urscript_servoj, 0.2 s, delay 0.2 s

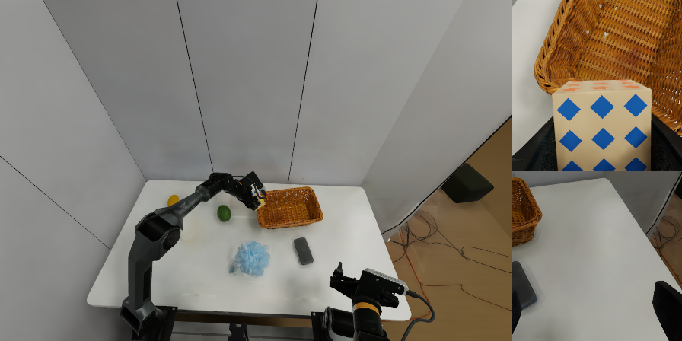R joints -8 0 -27 -9 60 5, 110 -346 253, 83 -30 -48, -30 -95 7, 100. L joints -31 120 -99 -21 47 35, 424 -24 170, 27 -48 -83, -85 -53 3, 55. Camera -114 -50 915, 69 2 -73, 3 -100 0
servoj([-0.1385, -0.0028, -0.4680, -0.1593, 1.0487, 0.0932]) # right
rq_move(0) # right
servoj([-0.5338, 2.0885, -1.7350, -0.3735, 0.8217, 0.6133]) # left
rq_move(116) # left

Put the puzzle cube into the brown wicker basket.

servoj([-0.5835, 2.2351, -1.9972, -0.4355, 0.9145, 0.6977]) # left
rq_move(219) # left
